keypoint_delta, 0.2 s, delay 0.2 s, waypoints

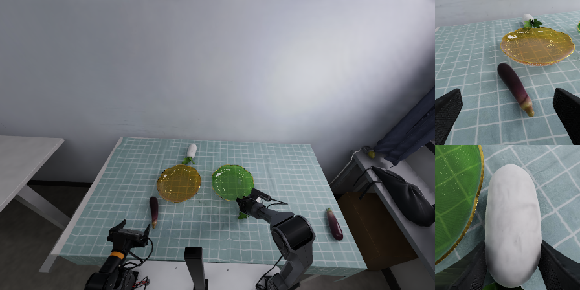R 204 887 431, 27 88 40, 85 -2 -53, 50. L -315 793 295, 9 36 93, 99 8 -13, 100. Camera 927, 2 71 70, 100 -3 0

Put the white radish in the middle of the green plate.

R486423548496497488432499550
